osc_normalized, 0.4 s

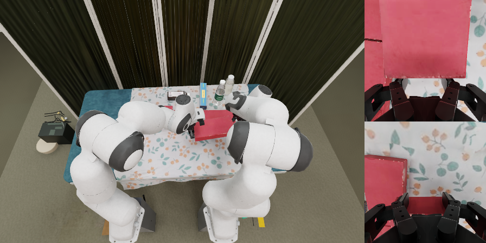R 446 -363 138, 1 19 -98, -99 -14 -4, 60. L 414 -103 119, 3 -16 -99, -99 -14 -1, 59. Camera -142 -38 1136, 53 -1 -85, -1 -100 0

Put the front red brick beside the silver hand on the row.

[0.232, 0.040, -0.001, -0.005, 0.002, -0.078, -0.41, 0.293, 0.049, 0.001, -0.005, 0.006, -0.076, -0.39]
